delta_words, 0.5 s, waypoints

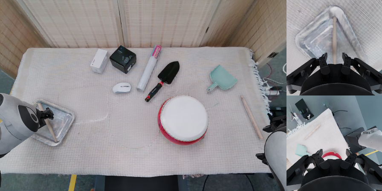R 376 561 64, 1 100 -1, -47 0 -88, 85. L -509 837 206, -4 100 6, -83 0 -55, 55. Camera 869, -1 93 38, 100 1 0

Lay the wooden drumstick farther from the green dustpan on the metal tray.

R right 0 L up 82 near 1 tipaway 0 open 1
